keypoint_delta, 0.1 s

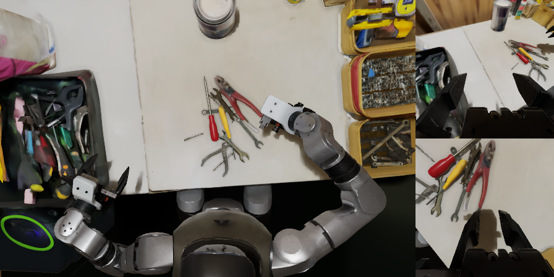R 124 791 -1, -40 89 23, 48 -1 88, 31. L -285 693 -130, 31 59 75, 93 -3 -36, 82. Camera 874, -6 99 -9, 100 6 0

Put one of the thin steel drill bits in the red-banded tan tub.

R469504492498499471481499487 L500500500
